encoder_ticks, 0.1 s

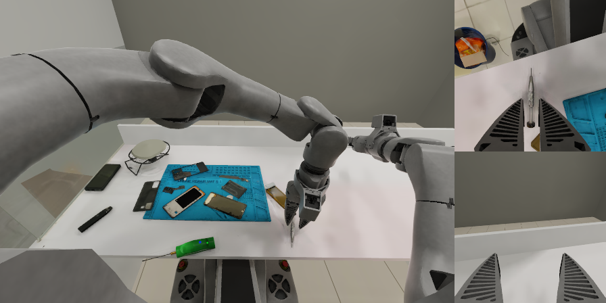R joints -79 -12 25 -118 5 -63 12, 402 -486 176, 89 -19 -43, -21 -98 0, 119. L joints -8 -16 116 -65 -1 -27 -64, 112 -194 36, 1 0 -100, 30 95 0, 29. Base. Camera -235 26 581, 81 0 -59, 0 -100 0
1147,1906,2330,701,2109,1335,2184,119,1955,1861,3373,1308,2032,1743,1325,29,0,0,2048

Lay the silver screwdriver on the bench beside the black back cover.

1147,1906,2330,701,2109,1335,2184,119,1964,1856,3376,1327,2036,1727,1328,30,0,0,2048
